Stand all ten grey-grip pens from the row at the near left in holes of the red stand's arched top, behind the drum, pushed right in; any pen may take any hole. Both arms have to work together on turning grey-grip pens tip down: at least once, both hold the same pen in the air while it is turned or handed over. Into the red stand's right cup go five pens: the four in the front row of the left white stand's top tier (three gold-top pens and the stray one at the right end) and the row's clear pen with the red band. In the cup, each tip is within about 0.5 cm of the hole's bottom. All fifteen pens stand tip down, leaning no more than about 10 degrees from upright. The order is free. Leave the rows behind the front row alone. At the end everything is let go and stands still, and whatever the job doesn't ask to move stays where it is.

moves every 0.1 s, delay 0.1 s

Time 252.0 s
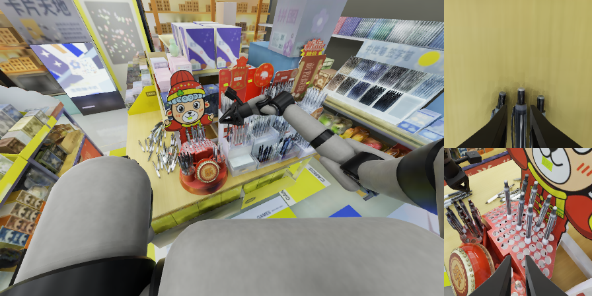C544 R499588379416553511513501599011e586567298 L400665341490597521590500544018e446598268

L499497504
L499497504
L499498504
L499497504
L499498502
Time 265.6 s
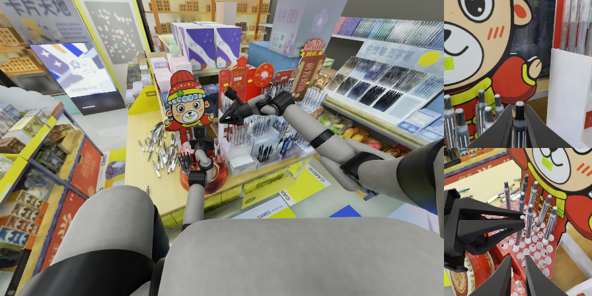C544 R499588379416553511513501599011e586567298 L481601383504486599600500496010e478611249

L500510499
L500510499e505500498
L500510499e505500498
L500510499
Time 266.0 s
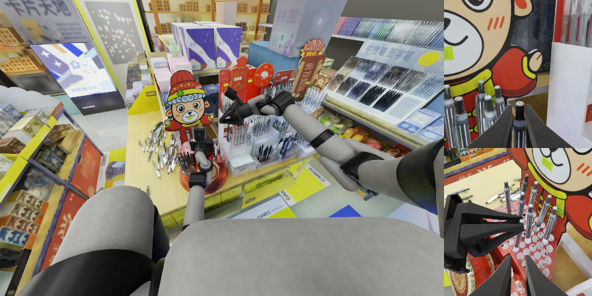C544 R499588379416553511513501599011e586567298 L481603383504485599600500496010e479611249

L500510499
L500511498
L501511499
L500511499497500500490
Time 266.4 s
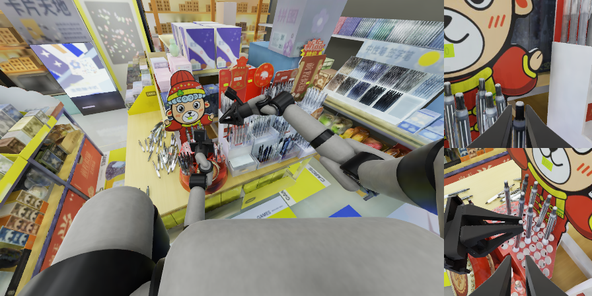C544 R499588379416553511513501599011e586567298 L481604382504484599600500496010e479611249

L500511499497500500490
L500511499497500500490
L500511499497500500490
L501511499497500500490
L500500500500500500490
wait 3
L500502500499500500514
L500501500500500500510
L500501500500500500508
